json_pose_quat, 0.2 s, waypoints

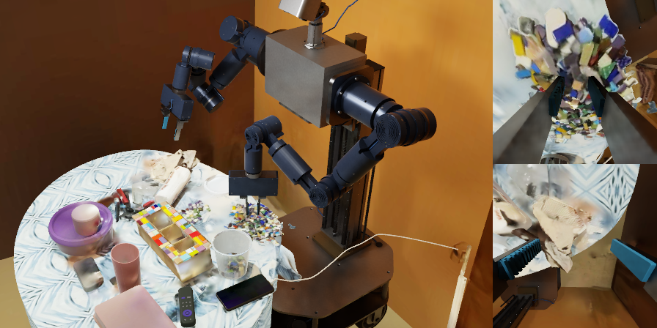R 307 -433 130, 28 -1 -96, -1 -100 1, 91. L 246 28 21, 0 0 -100, -83 56 0, 30. Camera 1127 1303 1279, -46 -69 -56, -83 56 0
{"right": {"position": [0.307, -0.433, 0.130], "rotation": [0.005, 0.990, -0.002, 0.144], "gripper": 0.091}, "left": {"position": [0.246, 0.028, 0.021], "rotation": [0.000, -0.468, 0.884, -0.001], "gripper": 0.030}}

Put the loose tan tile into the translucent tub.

{"right": {"rotation": [0.006, 0.990, -0.003, 0.144]}, "left": {"position": [0.246, 0.029, 0.016], "rotation": [-0.003, -0.475, 0.880, 0.000], "gripper": 0.029}}
